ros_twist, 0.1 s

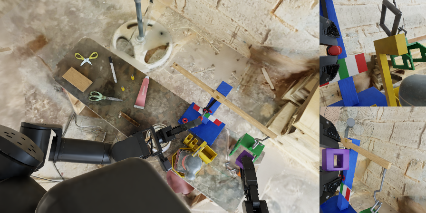R 359 -152 336, 81 55 -19, -2 -30 -95, 40. L 430 39 191, 85 -51 -12, 1 25 -97, 18. Camera 148 18 995, 29 21 -93, 58 -81 0

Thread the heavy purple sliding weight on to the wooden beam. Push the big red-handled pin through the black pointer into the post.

right_twist: {linear: {x: 0.000, y: 0.000, z: 0.000}, angular: {x: 0.00, y: 0.00, z: 0.00}}
right_gripper: {position: 0.000}
left_twist: {linear: {x: -0.001, y: -0.016, z: 0.004}, angular: {x: 0.00, y: 0.00, z: 0.00}}
left_gripper: {position: 0.000}
